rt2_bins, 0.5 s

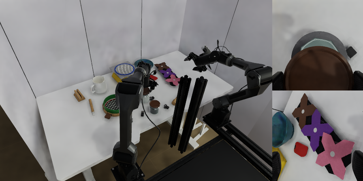R 296 -332 182, 77 0 -64, -56 -49 -67, 78. L 319 2 102, 28 -20 -94, -59 -80 0, 73. Camera -393 497 848, 64 -40 -66, -53 -85 0

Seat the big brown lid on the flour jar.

0 128 128 128 128 128 128 55 140 120 121 127 130 130 81
